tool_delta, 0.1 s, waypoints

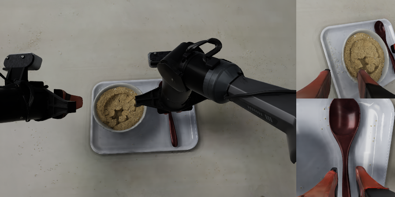R 55 591 251, 0 100 9, 99 -1 11, 23. L -165 521 235, 52 76 39, 85 -44 -27, 30. Camera 642, 0 91 42, 100 0 0

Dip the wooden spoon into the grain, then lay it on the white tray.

R503503475501500502501 L500499500500500500501
